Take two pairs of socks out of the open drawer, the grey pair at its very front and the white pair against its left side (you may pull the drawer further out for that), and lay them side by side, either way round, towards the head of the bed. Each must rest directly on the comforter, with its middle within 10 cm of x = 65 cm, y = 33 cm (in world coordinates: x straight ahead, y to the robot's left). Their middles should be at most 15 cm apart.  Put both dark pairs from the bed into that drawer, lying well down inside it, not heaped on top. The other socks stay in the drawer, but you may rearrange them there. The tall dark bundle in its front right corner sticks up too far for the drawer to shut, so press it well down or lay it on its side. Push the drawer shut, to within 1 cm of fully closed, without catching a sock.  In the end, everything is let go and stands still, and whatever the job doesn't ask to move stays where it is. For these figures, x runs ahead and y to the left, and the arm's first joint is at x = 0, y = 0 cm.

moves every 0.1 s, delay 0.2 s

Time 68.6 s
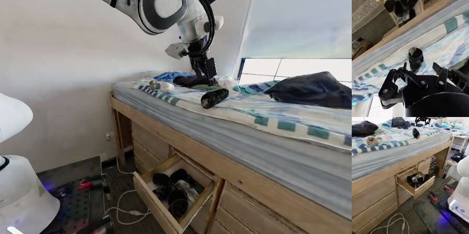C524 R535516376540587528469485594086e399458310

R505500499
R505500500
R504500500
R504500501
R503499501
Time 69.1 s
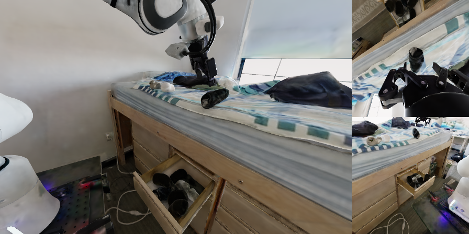C524 R535516376540587527468485594086e399458310

R502499501
hold
hold
hold
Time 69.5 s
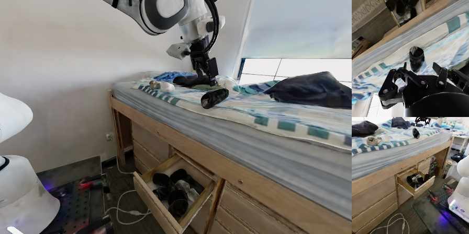C524 R536516376541587527468486594086e400458311

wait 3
R505511505500504500500
R511521509500507500500
R516530513500507500500
R521535516501507499500
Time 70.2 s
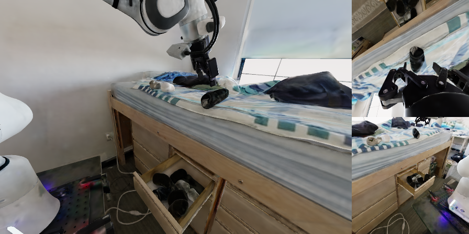C524 R536517376541588526469487594086e401458311

R521533516502505499500
R519529514502503499500
R518525513502502498500
R517521512502502498500
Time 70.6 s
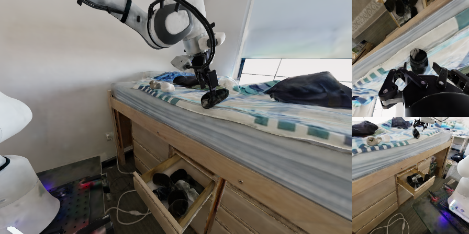C524 R541527379540589523474487596086e407459313

R516521512502501498500
R515521512502501498500
R512514510502501498460
R509507508502501498460
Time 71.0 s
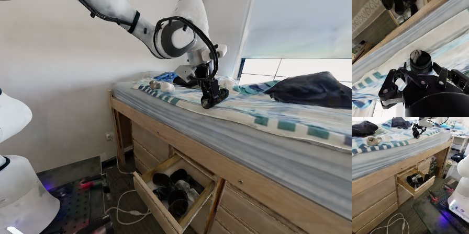C524 R544535381540589522475487596086e412461315

R506501507502501498460
R504497506502501498460
R503497505502501498460
R502498505502502498460
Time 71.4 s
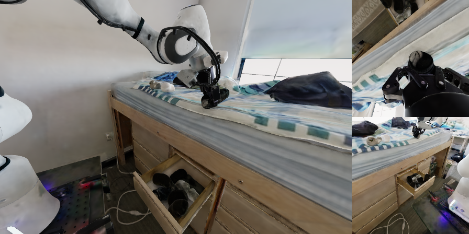C524 R546538382540589522475487596060e415462316

R502499503502501498460
R501500502501501499460
R500501499501501499460
R500501497
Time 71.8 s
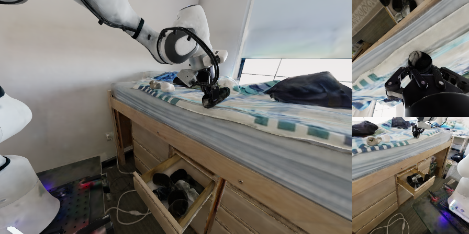C524 R547537383542588523475486596048e415462316

R500501497
R498501497
R498501498
R495487497
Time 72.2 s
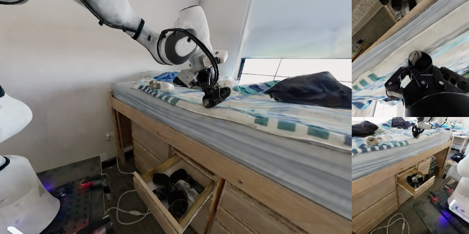C524 R548538383543587524476486596048e415462316

R493474495
R490456492
R487442489
R485441489
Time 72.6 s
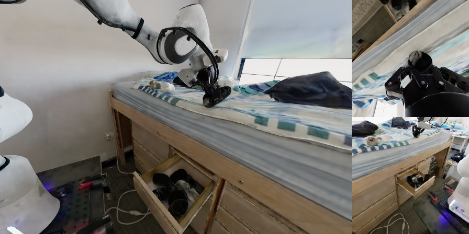C524 R548535383544587524476486596048e414461315

R486446490
R489465494500499503490
R492482498500498503490
R495493500500498504490
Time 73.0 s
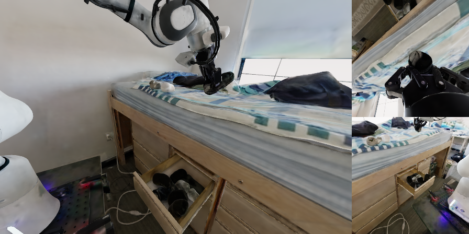C524 R545519380545586523477487596048e408460313

R496498501500498504490
R497498501501498503490
R498497502501498503490
R498496502501498502490
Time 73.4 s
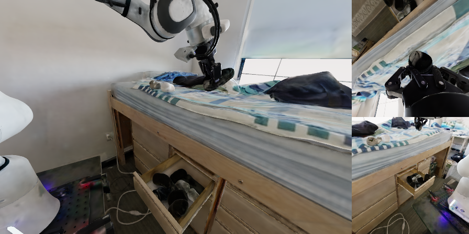C524 R544517379545587522477487596047e407459313

R499497502
R501498501
hold
hold
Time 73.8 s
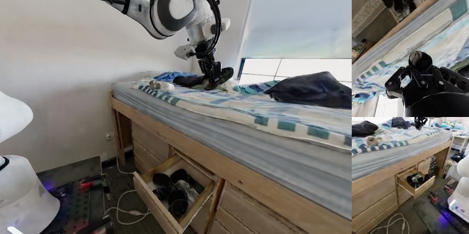C524 R543516379543587523476486596047e407459313

R501502501
R500501501
R500501502
hold
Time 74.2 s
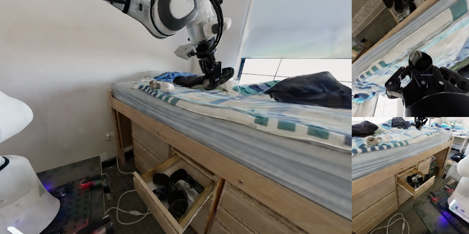C524 R543516379542588523475486596047e407459313

hold
hold
hold
hold
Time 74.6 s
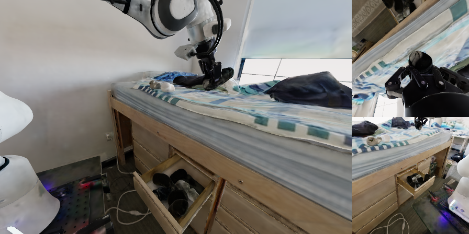C524 R543517379542588524475486596047e407459313

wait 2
R487500492499499501490
R474501485498497503490
R472501484498497503490
R460501479497496503490
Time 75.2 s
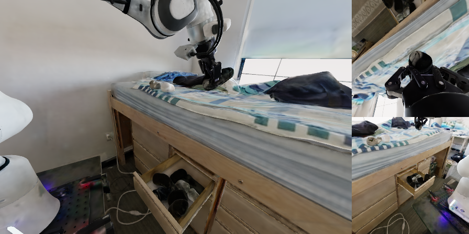C524 R543517379542588524475486596047e407459313

R452502475496495504490
R445503471495494504490
R452503475496495503490
R451504474496495503490
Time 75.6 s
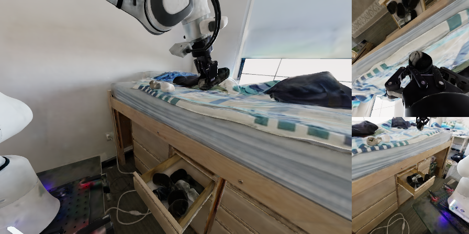C524 R536516376538590523471488595047e402458311

R449505473496495504490
R445507471495495505490
R454506476496496504490
R453509476496495503490
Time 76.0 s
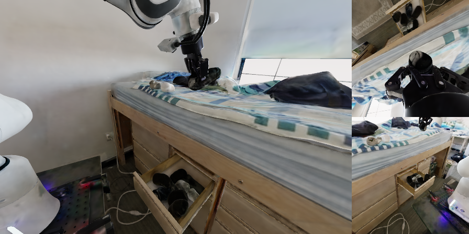C524 R525516370534592522467490594047e393457308

R451513477496495504490
R447518475496494504490
R455515479497495503490
R457522481497495503490
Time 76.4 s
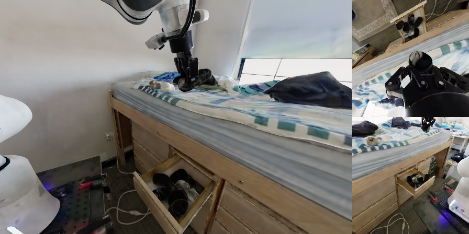C524 R515518364529594520463492593047e384457305

R458529484496495504490
R457537484495494504490
R465531487496496503490
R470535490497496503490
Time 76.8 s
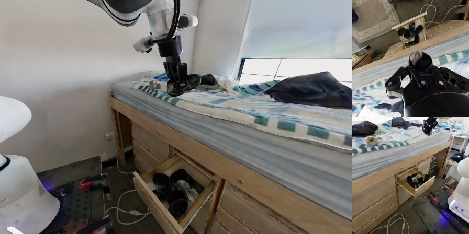C524 R505523361524595518458494591047e377458302

R475539494497496502490
R477546496497496502490
R483538497498497500490
R485539499498497500490
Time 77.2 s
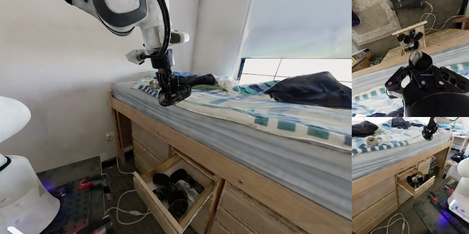C524 R497533360519597516454495589047e375459301

R488541501498497500490
R488547504498497500490
R491540503498498500490
R491543504498498500490
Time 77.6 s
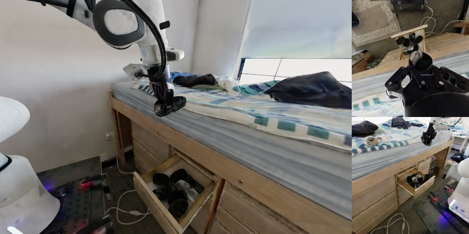C524 R494544360516598514452495587047e375459301

R491544505497497501490
R490549505497497501490
R491540504498497500490
R492542504498497500490
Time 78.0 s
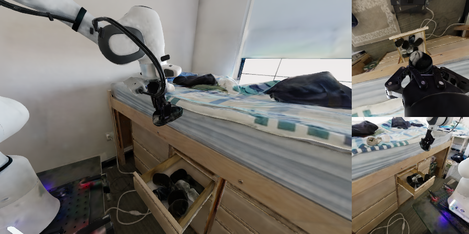C524 R491556362514598513450496586047e379458303

R491543504498497500490
R490548505497497501490
R491540503498497501490
R492541504498497501490
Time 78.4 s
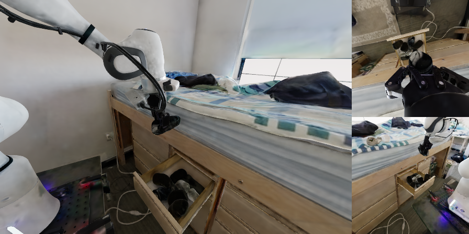C524 R489567364512599512447496585047e384457305

R492543504498497501490
R491548505498497501490
R491540504498497500490
R492542505498497500490
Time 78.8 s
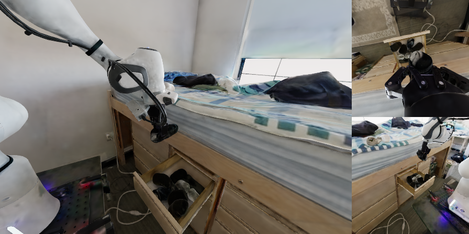C524 R488579366509599510445496584047e391457308

R492543505499497500490
R491547506499497501490
R492539503
R493541505
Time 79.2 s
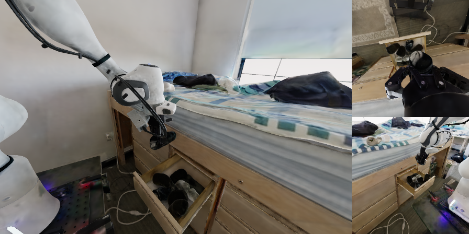C524 R486591368507599510444496582047e399458312

R493542506499498501490
R492546508500497501490
R493538506
R496539509
